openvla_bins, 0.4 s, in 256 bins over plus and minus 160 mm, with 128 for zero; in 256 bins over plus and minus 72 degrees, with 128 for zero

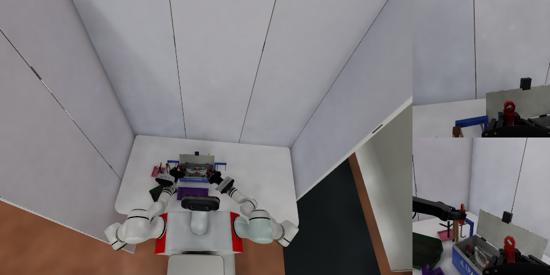R 17 212 1366, -63 -44 64, 72 -63 27, 18. L -162 183 1377, 24 -58 78, 97 22 -13, 18. Camera 1447, 1 -54 -84

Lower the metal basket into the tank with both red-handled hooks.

146 154 113 125 124 131 0 105 133 123 128 128 128 0
